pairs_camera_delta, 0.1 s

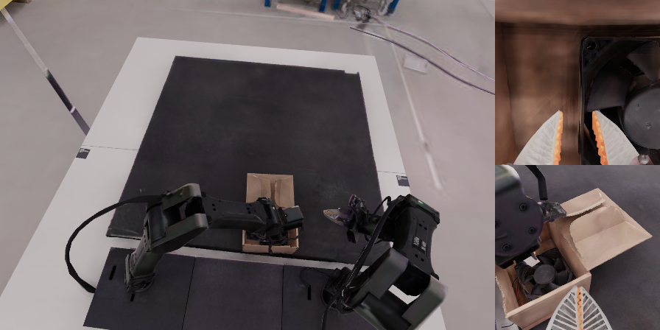R 228 136 731, -78 -14 61, 50 -72 48, 0. L 42 224 868, -5 35 94, 100 5 3, 20. Camera 885, 3 -53 -85

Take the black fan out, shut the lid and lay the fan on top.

R: position x=+0 y=+0 z=+0 | L: position x=-1 y=+2 z=+1 rotation rx=-0.1 ry=-0.4 rz=+0.2 grip=+1
